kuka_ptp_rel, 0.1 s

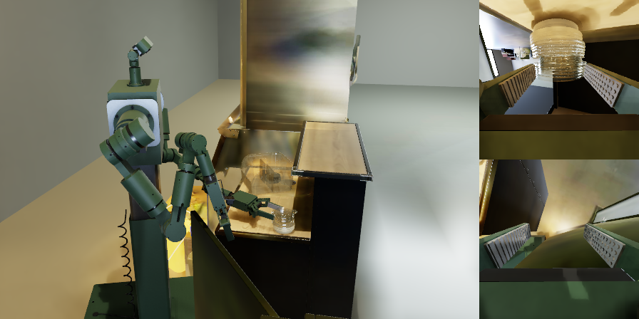R joints 123 -85 72 133 17 -147 -150, 316 -442 165, 28 -2 -96, 0 -100 2, 85. L joints -93 -116 139 -57 -64 -18 -104, 556 -134 69, 79 -60 -12, 60 80 0, 78. Camera 174 -1706 900, 13 93 -34, 99 -14 0

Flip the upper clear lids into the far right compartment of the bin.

L: PTP_REL {A1 2.05, A2 -1.36, A3 -3.70, A4 -3.81, A5 -6.11, A6 4.12, A7 10.64}
L: GRIP(68.4)
